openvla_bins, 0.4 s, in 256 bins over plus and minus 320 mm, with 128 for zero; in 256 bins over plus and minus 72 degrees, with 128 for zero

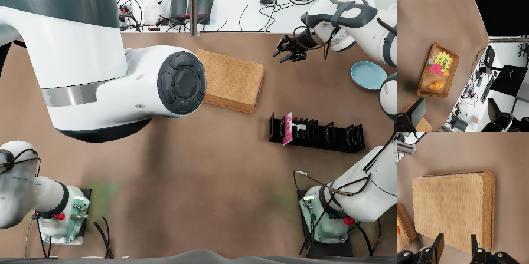R 351 -327 1074, -51 22 83, 80 47 37, 40. L -193 -132 560, -51 -23 83, -48 -73 -49, 88. Camera 1075, 0 -43 -90

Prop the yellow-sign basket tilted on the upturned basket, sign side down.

128 128 128 128 128 128 117 130 126 133 128 128 125 254
